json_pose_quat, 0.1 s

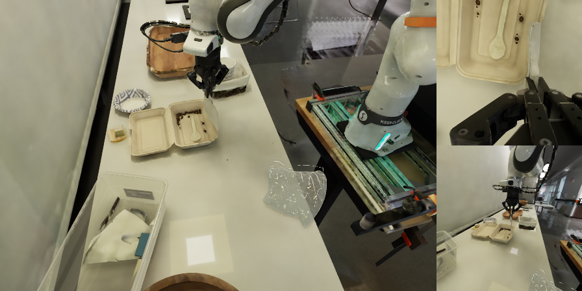R 512 -188 200, 2 2 -100, -99 -15 -2, 8. Camera 651 474 716, -17 -64 -75, -97 25 0
{"arm": {"position": [0.512, -0.188, 0.200], "rotation": [0.013, -0.759, 0.650, 0.001], "gripper": 0.008}}

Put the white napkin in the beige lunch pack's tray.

{"arm": {"position": [0.535, -0.239, 0.180], "rotation": [0.001, -0.701, 0.713, 0.002], "gripper": 0.000}}
